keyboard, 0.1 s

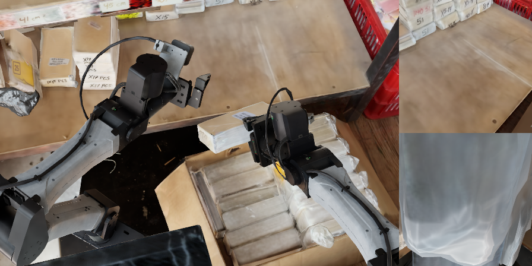R 115 892 449, -40 66 63, 24 74 -63, 48. L -28 808 556, 47 42 77, 86 -4 -50, 98. Camera 1261, 0 90 44, 100 0 0

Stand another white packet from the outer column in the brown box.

R> a3 f4 k5 e1 l3 x23 L> a23 r1 w16 i1 q4 j1
